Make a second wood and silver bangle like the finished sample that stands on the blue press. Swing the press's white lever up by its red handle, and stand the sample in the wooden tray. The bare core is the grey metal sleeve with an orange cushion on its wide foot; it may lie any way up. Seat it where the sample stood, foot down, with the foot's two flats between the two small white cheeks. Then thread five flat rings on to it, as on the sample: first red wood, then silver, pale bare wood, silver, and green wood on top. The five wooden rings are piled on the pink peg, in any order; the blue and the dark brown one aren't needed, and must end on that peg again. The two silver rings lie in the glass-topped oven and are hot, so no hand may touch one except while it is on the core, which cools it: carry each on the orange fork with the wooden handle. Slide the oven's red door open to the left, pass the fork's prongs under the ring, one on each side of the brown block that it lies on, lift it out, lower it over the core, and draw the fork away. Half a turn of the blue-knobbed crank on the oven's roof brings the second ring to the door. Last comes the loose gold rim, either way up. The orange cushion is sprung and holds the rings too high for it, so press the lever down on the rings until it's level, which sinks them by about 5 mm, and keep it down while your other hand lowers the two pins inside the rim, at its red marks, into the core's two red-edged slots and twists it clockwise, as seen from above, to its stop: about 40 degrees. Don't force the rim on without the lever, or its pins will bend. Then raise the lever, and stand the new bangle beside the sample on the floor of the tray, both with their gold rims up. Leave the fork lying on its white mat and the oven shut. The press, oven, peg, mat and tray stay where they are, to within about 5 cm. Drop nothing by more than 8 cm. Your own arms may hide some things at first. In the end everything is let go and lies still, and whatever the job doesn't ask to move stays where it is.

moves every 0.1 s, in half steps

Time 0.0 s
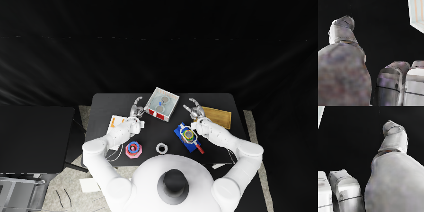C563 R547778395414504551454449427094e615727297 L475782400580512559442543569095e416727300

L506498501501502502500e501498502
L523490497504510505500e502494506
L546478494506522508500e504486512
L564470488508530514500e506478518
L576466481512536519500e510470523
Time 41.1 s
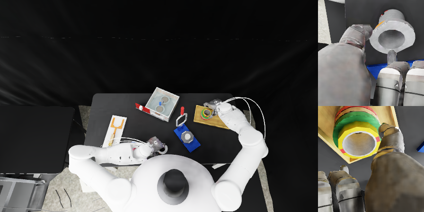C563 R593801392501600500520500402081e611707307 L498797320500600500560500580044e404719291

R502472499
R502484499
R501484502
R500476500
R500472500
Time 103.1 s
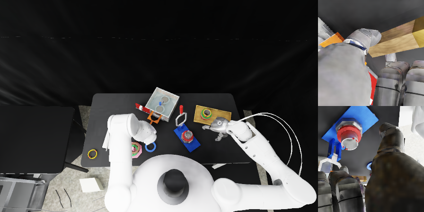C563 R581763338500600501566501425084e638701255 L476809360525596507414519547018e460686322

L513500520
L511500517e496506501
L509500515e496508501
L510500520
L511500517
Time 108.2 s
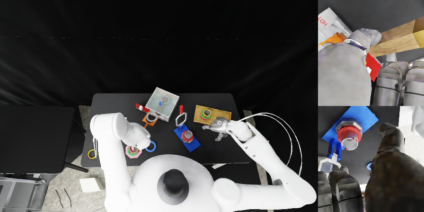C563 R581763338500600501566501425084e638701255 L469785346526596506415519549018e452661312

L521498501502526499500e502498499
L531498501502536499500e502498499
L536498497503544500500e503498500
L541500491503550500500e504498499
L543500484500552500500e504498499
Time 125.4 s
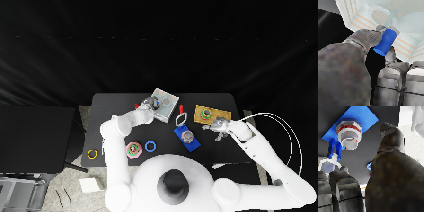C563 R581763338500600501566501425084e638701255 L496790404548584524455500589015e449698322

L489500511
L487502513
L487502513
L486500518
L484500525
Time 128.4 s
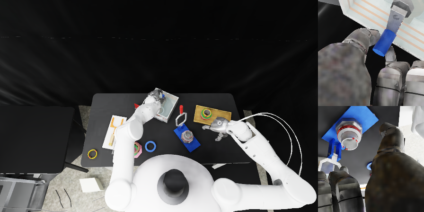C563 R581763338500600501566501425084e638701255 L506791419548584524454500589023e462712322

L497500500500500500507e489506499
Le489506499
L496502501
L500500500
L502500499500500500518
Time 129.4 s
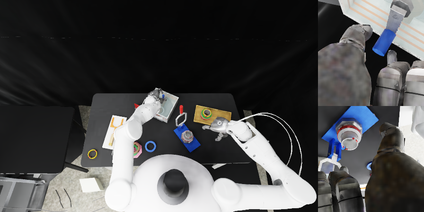C563 R581763338500600501566501425084e638701255 L506791419548584524454500589043e461712322

hold
L500488500
L500476500
L500468503
L500470503
L500470503
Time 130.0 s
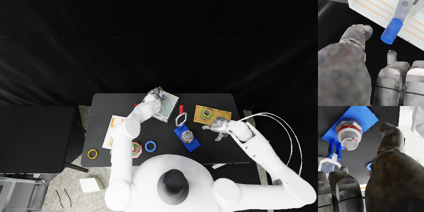C563 R581763338500600501566501425084e638701255 L506785419548584524455500589043e459707323

L498470501
L498478501
L500490503
hold
Le492506499
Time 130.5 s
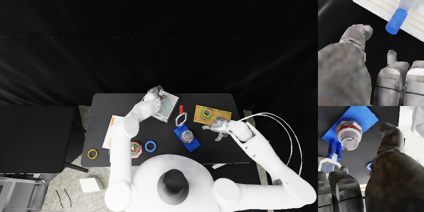C563 R581763338500600501566501425084e638701255 L506781419548584524454500589043e457704323

Le492506499
hold
hold
hold
hold
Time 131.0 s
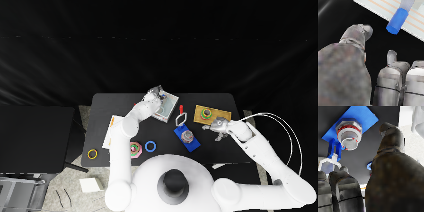C563 R581763338500600501566501425084e638701255 L506781419548584524454500589044e457705323

hold
hold
hold
L497502500501500502500e498498501
L490502497503504508500e496496501
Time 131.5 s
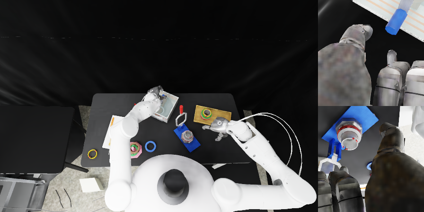C563 R581763338500600501566501425084e638701255 L506782419547585524455499589044e456705323

L484504495505508514500e492492499
L474506495510512520500e489490499
L468508492511516524500e484486499
L460510488512520529500e482482499
L455512484515524532500e479480499
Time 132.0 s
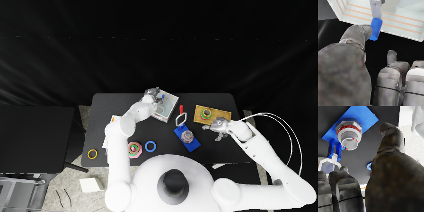C563 R581763338500600501566501425084e638701255 L497784416531591527472482594044e452701323

L450514478514526535500e478478497
L447516471514530537500e475474497
L443516466512534539500e474474495
L440520458510536535500e471472492
L439522448509538534500e470472491
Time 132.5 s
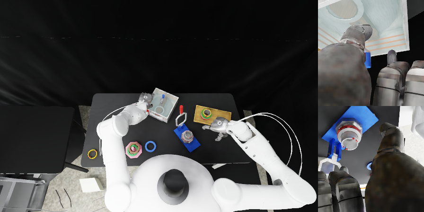C563 R581763338500600501566501425084e638701255 L483789406507595532512467594044e445695321

L438526437506542533500e470472491
L439526428502542532500e469472489
L439528418498542530500e469472486
L442528409495542526500e469472486
L444528399493542521500e471474485
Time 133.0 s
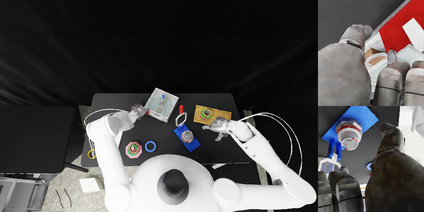C563 R581763338500600501566501425084e638701255 L467797384493595531557478579044e437687318

L446524392489540516500e472474484
L451522388485538514500e472476484
L456518388486536511500e474478482
L461512388485534507500e475480484
L468508393485530504500e478482484
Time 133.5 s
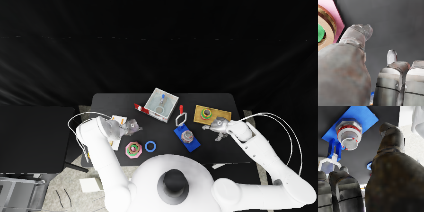C563 R581763338500600501566501425084e638701255 L455803353492597521583495555044e430681314

L474504398486526501500e481484485
L479502408487522500500e482486486
L484500421489518499500e486488488
L489496437490514497500e490490490
L493496455492510499500e491492492
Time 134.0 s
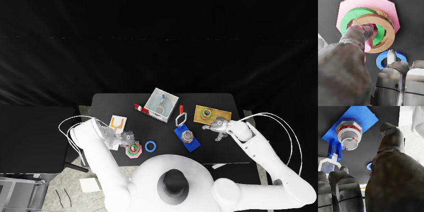C563 R581763338500600501566501425084e638701255 L450803331496599512592499539044e426678311

L496498472494506499500e495496496
L497500490e499498498
hold
hold
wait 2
L503504498500500500513
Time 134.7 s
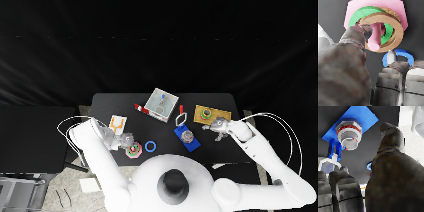C563 R581763338500600501566501425084e638701255 L450803329496599510593500537047e425678310

L504510499500500500513
L506512501500500500519e477514490
L507512502500500500514e472516487
L504514502500500500519
L506516501500500500514
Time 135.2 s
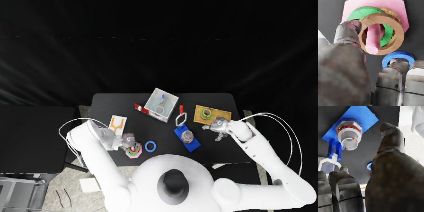C563 R581763338500600501566501425084e638701255 L452806329496599510593500537078e422682309

L503520500500500500510
L503526500500500500505e485526497
L503520500e482524494
L499512498
L500510500
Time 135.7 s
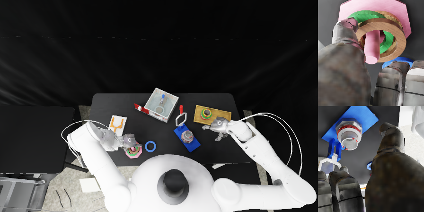C563 R581763338500600501566501425084e638701255 L452811329496599510593500537084e420687309

L500506500500500500493
L500502500500500500493
hold
hold
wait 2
L500500500500500500492
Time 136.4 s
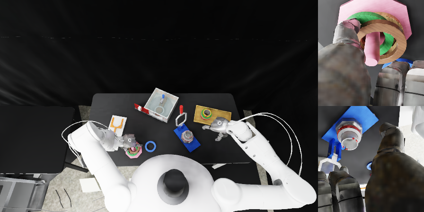C563 R581763338500600501566501425084e638701255 L452812329496599510593500538078e420687309

L500500500500500500492
hold
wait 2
L500488500
L500476500
L498472501
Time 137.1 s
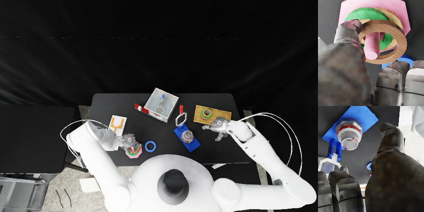C563 R581763338500600501566501425084e638701255 L452808329497599510593499537076e420684308

L498472501e484476482
L498472501e481478479
L500474500
L500474500
L498474501
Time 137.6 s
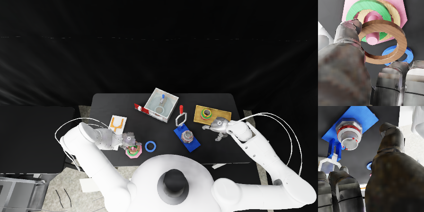C563 R581763338500600501566501425084e638701255 L452801329497599510593499537076e417678305

L497474500
L499472498
L500472500
L498474501
L498486501e489492486
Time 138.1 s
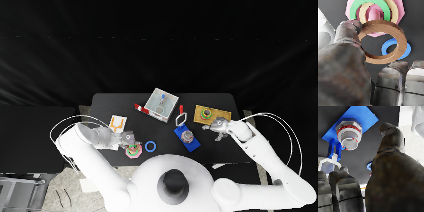C563 R581763338500600501566501425084e638701255 L452794329496599510593500537076e417672302

Le490500490
hold
hold
hold
L499504508501502502500e500506503
L500516533500504503500e503522513
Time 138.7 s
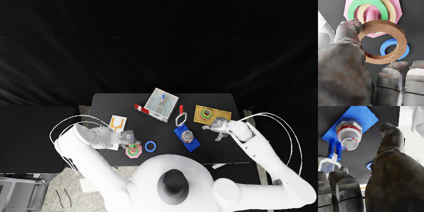C563 R581763338500600501566501425084e638701255 L452795332496599510593500536076e416674301

L503532559500504503500e503544523
L506540576500504503500e504560528
L511542583e507570528
L511540580497498500500e506572524
L509536567496496498500e505568516
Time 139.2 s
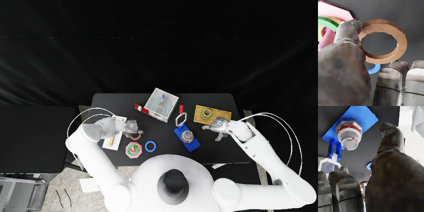C563 R581763338500600501566501425084e638701255 L454805353495599510594501535076e417690308

L504528548496496495500e505556509
L502516526498496497500e504534505
L502506509e501512502
hold
hold
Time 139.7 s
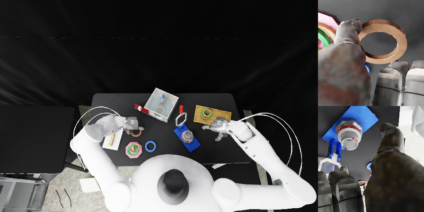C563 R581763338500600501566501425084e638701255 L455807359496600509593500537076e418697309

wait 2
L499512498
L499524498
L502526499
L502524499
L502514499
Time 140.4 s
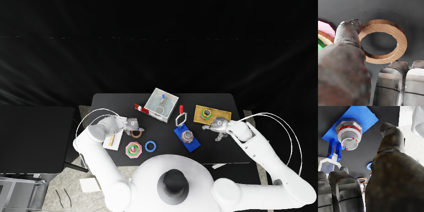C563 R581763338500600501566501425084e638701255 L454813358496600508593500537076e419701310

L502514499
L501518502
L500520500
L501512502
L503508500e511502507
